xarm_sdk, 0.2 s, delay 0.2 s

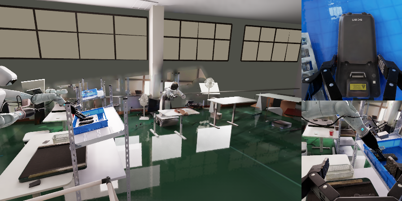R 397 -62 570, 23 97 -11, 97 -21 13, 98. L 726 277 332, 74 -7 -67, -14 -99 -5, 70. Camera 898 -1632 938, 32 92 -21, 95 -33 0
right.set_servo_cartesian([397.3, -62.3, 570.2, 128.4, -80.2, 128.8])
right.set_gripper_position(850)
left.set_servo_cartesian([726.4, 276.7, 332.0, -175.6, -47.5, -11.3])
left.set_gripper_position(611)

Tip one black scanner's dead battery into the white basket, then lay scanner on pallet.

left.set_servo_cartesian([717.1, 277.3, 357.1, -175.6, -47.3, -11.2])
left.set_gripper_position(392)
